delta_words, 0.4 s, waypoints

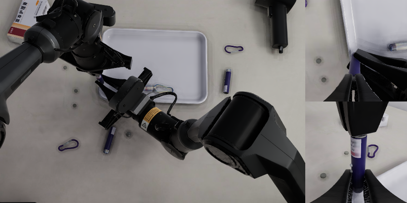R -100 810 326, -77 20 61, 61 -7 79, 11. L -110 747 331, 3 100 4, 98 -2 -18, 3. Camera 856, 1 94 33, 100 -1 0

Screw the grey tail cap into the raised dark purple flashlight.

R left 2 up 5 tipaway 1 tipleft 1 close 11 L right 1 up 3 near 2 tipaway 1 cw 53 tipleft 3 close 3
